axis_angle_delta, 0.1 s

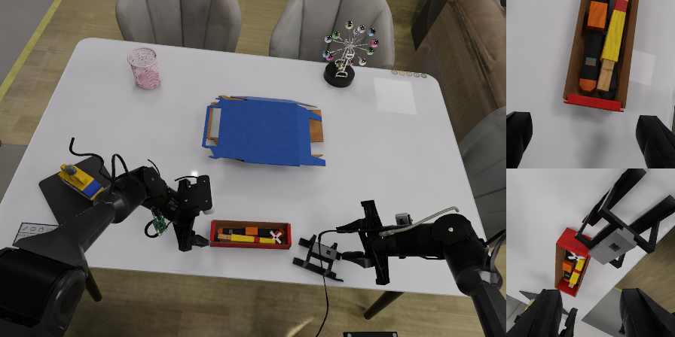R 243 -201 140, 19 58 -79, -90 -21 -38, 39. L 292 109 68, 4 -49 -87, -99 -14 4, 74. Camera 6 47 814, 51 -6 -86, 3 -100 9

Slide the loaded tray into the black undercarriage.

right position: -0.5 -1.9 -2.1; rotation: 0.19 0.50 -0.85 24.4; gripper: 4.0
left position: -0.8 -2.8 1.3; rotation: -0.66 -0.32 -0.68 9.5; gripper: 7.5
